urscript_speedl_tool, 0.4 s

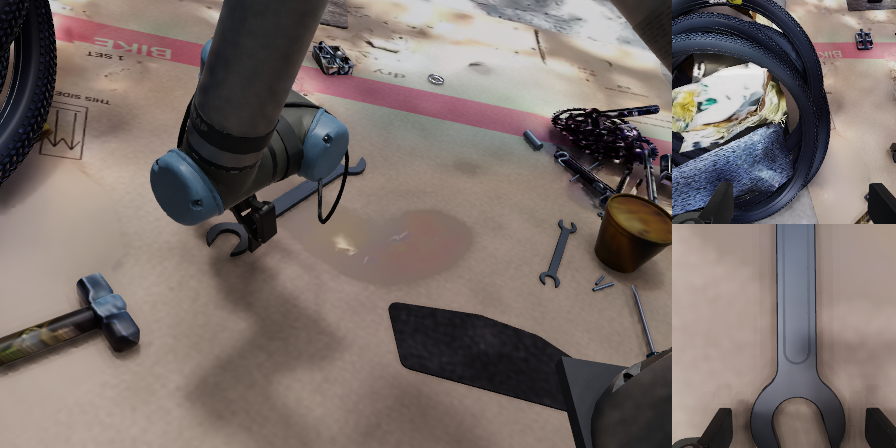R -14 684 723, 10 98 14, 79 1 -61, 88. L -483 -40 621, 2 88 48, 100 0 -4, 87. Camera 708, 14 66 74, 98 -20 0

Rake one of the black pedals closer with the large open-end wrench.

speedl(in_tool([-0.001, 0.000, 0.009, 0.00, 0.00, -0.02]), a=5) # right
rq_move(0) # right
speedl(in_tool([0.000, 0.000, 0.000, 0.00, 0.00, 0.00]), a=5) # left
rq_move(0) # left
